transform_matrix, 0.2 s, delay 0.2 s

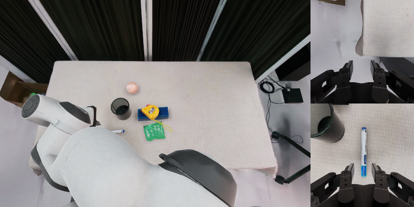R 345 260 92, 4 -25 -97, -99 -15 0, 35. L 214 588 238, -1 0 -100, 7 -100 0, 35. Camera 198 1 840, 36 0 -93, 6 -100 2
right matrix: 0.148 -0.988 0.037 0.345 -0.957 -0.153 -0.248 0.260 0.251 0.001 -0.968 0.092; gripper: 0.035
left matrix: 0.997 0.071 -0.011 0.214 0.071 -0.997 0.003 0.588 -0.010 -0.004 -1.000 0.238; gripper: 0.035

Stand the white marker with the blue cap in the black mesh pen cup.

right matrix: 0.146 -0.989 0.038 0.345 -0.957 -0.151 -0.247 0.257 0.250 0.000 -0.968 0.063
left matrix: 0.997 0.071 -0.005 0.215 0.071 -0.997 -0.002 0.585 -0.005 0.002 -1.000 0.239
